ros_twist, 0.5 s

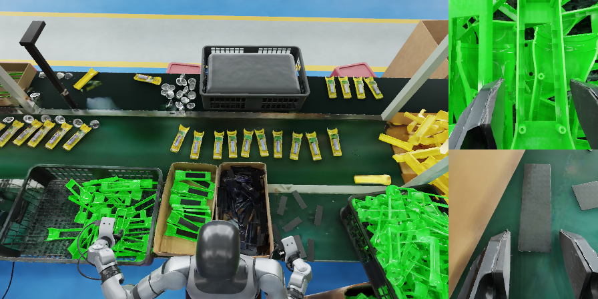R 149 -245 10, 71 30 -64, 39 -92 0, 40. L 164 444 85, 64 7 -76, -2 -99 -11, 51. Camera -97 0 1197, 51 1 -86, 3 -100 1

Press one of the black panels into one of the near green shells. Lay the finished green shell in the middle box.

right_twist: {linear: {x: 0.001, y: 0.001, z: -0.003}, angular: {x: -0.02, y: -0.03, z: 0.00}}
right_gripper: {position: 0.000}
left_twist: {linear: {x: 0.000, y: 0.001, z: 0.001}, angular: {x: -0.01, y: -0.01, z: 0.00}}
left_gripper: {position: 0.010}
